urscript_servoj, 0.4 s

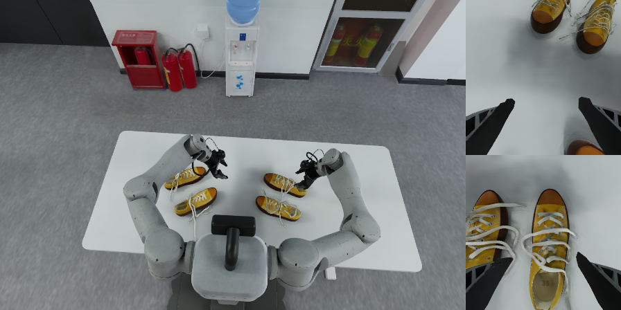R joints -30 -27 24 -71 20 17 77, 458 -304 126, 6 48 -88, 96 -28 -8, 82. L joints 22 -54 -11 -70 -33 30 -63, 483 51 120, -4 -58 -82, -98 -12 14, 81. Camera -144 -1 1321, 52 2 -86, 6 -100 2
servoj([-0.5199, -0.4797, 0.4245, -1.2439, 0.3561, 0.3014, 1.3391]) # right
rq_move(1) # right
servoj([0.3772, -0.9349, -0.1837, -1.2226, -0.5737, 0.5189, -1.0951]) # left
rq_move(3) # left

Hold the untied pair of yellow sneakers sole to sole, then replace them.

rq_move(0) # right
servoj([0.2268, -1.3476, 0.0462, -1.2546, -0.7215, 0.6647, -0.8846]) # left
rq_move(0) # left
